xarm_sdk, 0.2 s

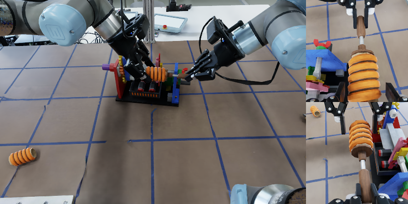R 427 -133 222, 11 68 -73, 99 -17 -1, 18. L 443 -3 225, -9 -55 -83, -98 18 -1, 63. Camera -16 -11 612, 65 0 -76, -2 -100 -2
right.set_servo_cartesian([427.3, -133.2, 221.6, -179.0, -43.5, 79.7])
right.set_gripper_position(170)
left.set_servo_cartesian([443.5, -2.8, 225.3, -179.3, -33.9, -100.7])
left.set_gripper_position(612)

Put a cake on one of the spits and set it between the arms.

right.set_servo_cartesian([427.2, -133.0, 221.6, -179.0, -43.5, 79.8])
right.set_gripper_position(2)
left.set_servo_cartesian([452.4, 14.7, 260.2, -179.2, -33.9, -100.7])
left.set_gripper_position(588)
